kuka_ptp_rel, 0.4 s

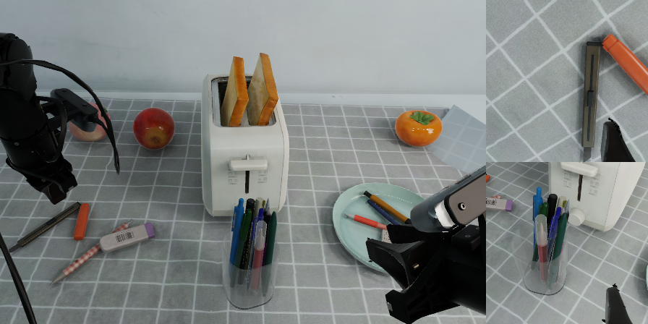R joints 35 57 -29 -17 8 16, 260 -130 195, 71 44 -55, 53 -84 2, 26. L joints -1 116 -93 2 65 35, 432 291 92, 10 5 -99, -62 -78 -11, 27. Camera 16 29 525, 74 -3 -67, -1 -100 3

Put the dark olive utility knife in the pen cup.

R: GRIP(26.2)
L: PTP_REL {A1 0.77, A2 1.98, A3 -3.00, A4 -0.09, A5 2.53, A6 0.96}
L: GRIP(26.2)
